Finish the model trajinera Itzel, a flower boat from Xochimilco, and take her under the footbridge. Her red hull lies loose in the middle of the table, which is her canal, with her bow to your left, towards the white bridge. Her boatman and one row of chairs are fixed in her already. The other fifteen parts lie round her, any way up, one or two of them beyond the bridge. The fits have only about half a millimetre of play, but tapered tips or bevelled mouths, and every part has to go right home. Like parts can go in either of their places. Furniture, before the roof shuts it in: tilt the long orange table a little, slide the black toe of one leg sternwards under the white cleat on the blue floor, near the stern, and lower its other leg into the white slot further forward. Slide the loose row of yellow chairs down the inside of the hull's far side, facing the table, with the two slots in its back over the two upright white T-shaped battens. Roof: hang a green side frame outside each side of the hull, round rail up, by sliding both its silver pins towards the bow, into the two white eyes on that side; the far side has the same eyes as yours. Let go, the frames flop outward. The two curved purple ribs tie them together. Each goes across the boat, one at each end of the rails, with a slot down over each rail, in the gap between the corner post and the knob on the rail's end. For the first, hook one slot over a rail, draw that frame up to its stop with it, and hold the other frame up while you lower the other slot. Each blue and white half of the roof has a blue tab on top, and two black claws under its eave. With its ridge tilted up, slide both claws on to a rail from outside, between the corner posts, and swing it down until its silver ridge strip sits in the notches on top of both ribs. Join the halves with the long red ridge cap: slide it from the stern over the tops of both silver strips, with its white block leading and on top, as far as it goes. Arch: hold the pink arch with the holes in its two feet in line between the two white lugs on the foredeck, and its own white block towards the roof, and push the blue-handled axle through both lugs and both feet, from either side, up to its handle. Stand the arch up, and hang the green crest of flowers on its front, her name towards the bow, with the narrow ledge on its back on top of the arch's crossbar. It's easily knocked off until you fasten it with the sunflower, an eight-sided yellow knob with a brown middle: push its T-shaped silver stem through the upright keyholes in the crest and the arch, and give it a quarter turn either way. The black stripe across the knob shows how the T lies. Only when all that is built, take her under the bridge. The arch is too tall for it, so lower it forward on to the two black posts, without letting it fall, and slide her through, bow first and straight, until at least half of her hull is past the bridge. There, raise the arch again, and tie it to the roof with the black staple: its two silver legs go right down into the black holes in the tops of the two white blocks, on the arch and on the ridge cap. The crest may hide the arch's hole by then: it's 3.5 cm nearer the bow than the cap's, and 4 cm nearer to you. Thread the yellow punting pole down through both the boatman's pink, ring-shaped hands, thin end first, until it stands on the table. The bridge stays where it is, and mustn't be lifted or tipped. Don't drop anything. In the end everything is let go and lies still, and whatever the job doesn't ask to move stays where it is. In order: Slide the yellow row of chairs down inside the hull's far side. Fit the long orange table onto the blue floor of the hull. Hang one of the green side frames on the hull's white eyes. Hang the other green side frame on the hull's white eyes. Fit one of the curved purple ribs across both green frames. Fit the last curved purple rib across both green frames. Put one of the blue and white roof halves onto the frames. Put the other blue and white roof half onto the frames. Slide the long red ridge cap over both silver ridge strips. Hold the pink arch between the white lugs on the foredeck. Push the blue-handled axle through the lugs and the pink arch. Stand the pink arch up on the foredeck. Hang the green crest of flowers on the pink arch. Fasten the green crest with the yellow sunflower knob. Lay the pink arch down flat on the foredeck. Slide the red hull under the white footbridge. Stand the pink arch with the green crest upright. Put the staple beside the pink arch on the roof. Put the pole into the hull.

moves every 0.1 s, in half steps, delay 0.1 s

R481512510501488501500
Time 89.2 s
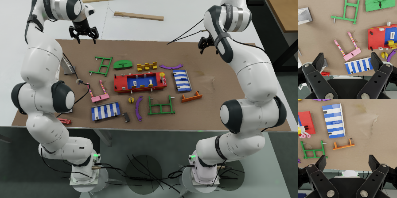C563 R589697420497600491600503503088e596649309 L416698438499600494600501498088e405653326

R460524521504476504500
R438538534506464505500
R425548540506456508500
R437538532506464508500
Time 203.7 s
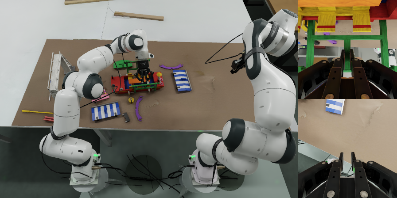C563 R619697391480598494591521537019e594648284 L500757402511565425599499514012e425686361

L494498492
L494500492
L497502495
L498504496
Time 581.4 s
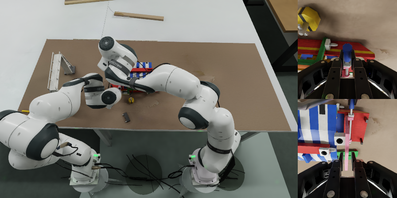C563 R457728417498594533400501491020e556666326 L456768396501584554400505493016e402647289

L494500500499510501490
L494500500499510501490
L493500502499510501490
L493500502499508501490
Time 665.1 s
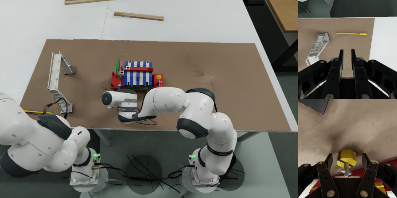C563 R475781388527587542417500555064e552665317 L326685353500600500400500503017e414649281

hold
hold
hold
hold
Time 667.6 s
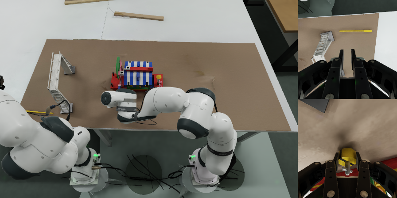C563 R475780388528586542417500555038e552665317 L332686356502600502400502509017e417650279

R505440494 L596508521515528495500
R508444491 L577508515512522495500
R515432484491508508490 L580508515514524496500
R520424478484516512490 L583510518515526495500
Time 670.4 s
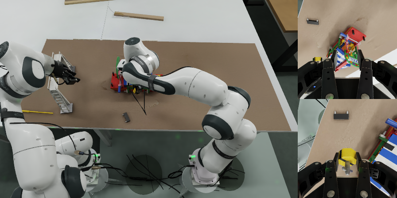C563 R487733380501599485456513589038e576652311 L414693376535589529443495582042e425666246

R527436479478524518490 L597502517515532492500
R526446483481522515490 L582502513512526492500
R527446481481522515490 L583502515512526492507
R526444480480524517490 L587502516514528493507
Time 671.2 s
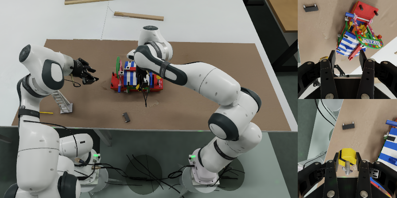C563 R491720378484594470470524592038e582650309 L438695381546583531463486592049e420666244

R534450477477528517490 L599502524514532491500
R531458480481524515490 L583502518509528492500
R536458481481526515490 L585502519509528492508
R537456479480528517490 L591500521511530491508
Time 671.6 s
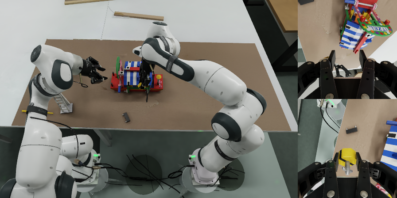C563 R494715377475590464476530592038e585649308 L449697384551580530475481595049e417665246

R540454476477528517490 L602500524512534489508
R535460478481524515490 L588500519509528492500
R537462479481526515490 L589498520509528492500
R538462481480526517490 L596496521511530491500
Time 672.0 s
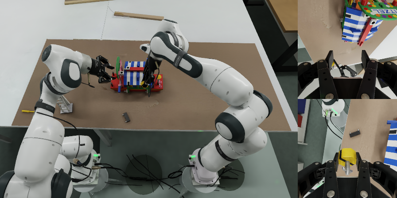C563 R498711377466585460483537591038e589649307 L460698387557577528486476596057e414662249

R541460480477528517490 L608492523512534489500
R538466481480524514490 L592492520509528492500
R541468483480526514490 L595492523509530492507
R543470485478528515490 L598490525509532492507
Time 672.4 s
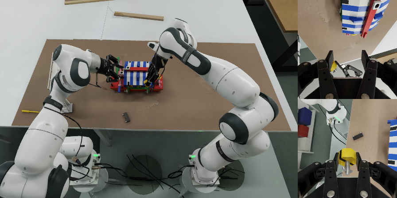C563 R502707377457579456489544589038e592648305 L472700389562574525497470595057e412658254

R547470486476530518490 L609490527511534491507
R542474486481524515490 L595490523508528491500
R546478487480526517490 L598494525508528491500
R549480490480526517490 L602496524511530491500
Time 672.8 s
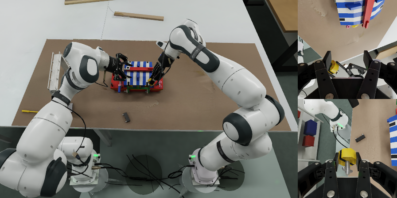C563 R507705378448572455495551586038e596648303 L483701392566572521508465593064e411654261

R555482492476528518490 L612496524512532489500
R546482490480524517490 L595494520508526491500
R552486495476530518490 L595502520507524493500
R555488501472534523490 L598508522507522493500
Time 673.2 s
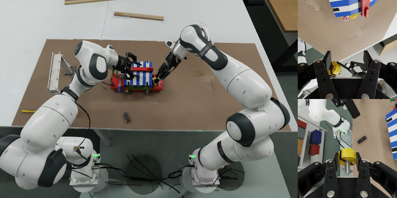C563 R514704380439565454500558582038e599648301 L494703395570569518518459590064e411651270

R556492509466540526490 L593512518505518491500
R556496518462542528490 L586516517502514491500
R541502523461542529490 L572514513501512493500
R526506528461542529490 L563512510500508494500
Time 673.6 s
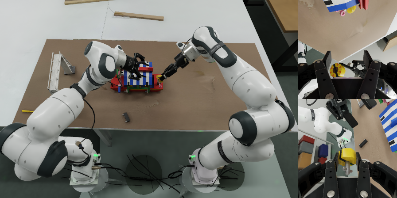C563 R521705384426551457506569572038e601648300 L504707397572568515523457587064e411649277

R505514537462542528490 L549500506500506494500
R491520543465538525490 L540492503500506494500
R484522542471532520490 L531486501500506494500
R483522541475530516490 L527484500500506494500
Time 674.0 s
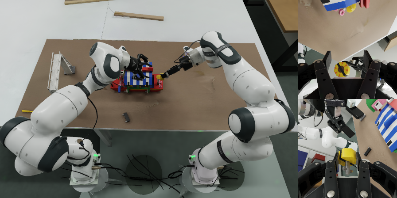C563 R522708389413534463507581559038e602648302 L508709398572568514523457587064e412648281

R485516538479526511490 L525484498500506494500
R491512532482524511490 L525486498500506494500
R495508527484522510490 L521488500500504494500
R499504523486520507490 L513492501
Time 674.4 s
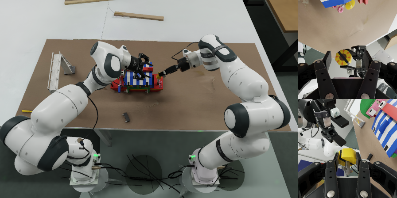C563 R519711394409526468506586551038e599648306 L510708398573567514524456587064e412648282

R500504521486518507490 L506496502
R501502520488518505490
R500504521488518508490
R500506521488518508490
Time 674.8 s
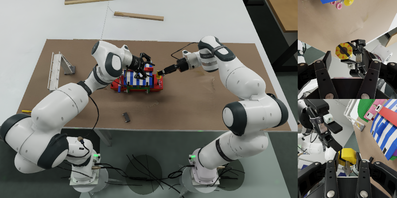C563 R517712396407522471506588548038e598648308 L511708398574566513524456587064e412648284

R502504515489516506490
R505502512492514503490
R506498508493512502490
R507496507494512500490
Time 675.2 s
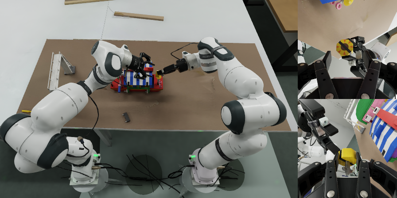C563 R517713398406520473506589545038e597649309 L511707398574566513524456587064e412648284

R507496507494512500490
R506496505494510500490
R507494501496508502490
R507492495497506503490
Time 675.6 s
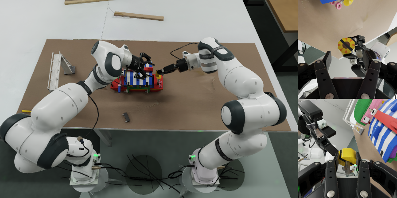C563 R517714399405520475507590544038e597649309 L511707398574566513524456587064e412648284

R505492494
R504494496
R503496497
hold
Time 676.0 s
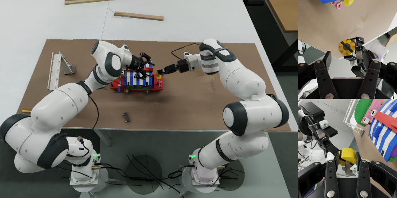C563 R518713399404518478507590543038e599648308 L511707398574566513524456587064e412648284

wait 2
R499504501
R499502501
R499502501
R499502501
R499502501
R499502501
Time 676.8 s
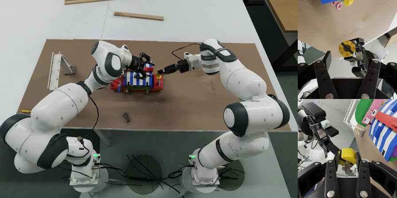C563 R518712398404518478507590543038e599648307 L511708398574566513524456587064e412648284

R499502501
R499502501
R499502501
R499502501 L511508502
R499502501 L521516503499498501500
L523514501
L529520504
L532522507
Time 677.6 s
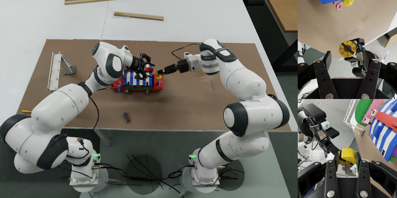C563 R518713398404518478507590543038e599648307 L512708398574566514524456586064e412648284

L529520507
L529520510
L529518510
L529516510
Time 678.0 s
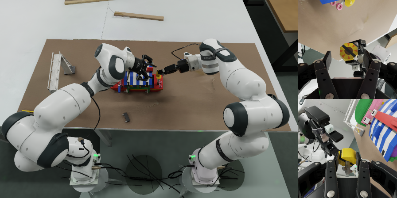C563 R518713398404518478507590543038e599648307 L514711398573567514524456586064e412648285

L529512510
L529510510
L530510511
L529506510
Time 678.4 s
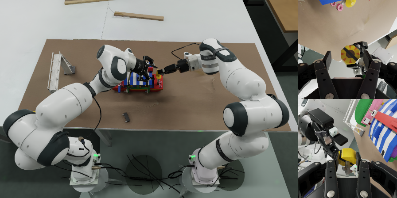C563 R518713399404518478507590543038e599648307 L515713398573567514524456587064e413648287

L526502510
L522498509
L520496510
L516498509
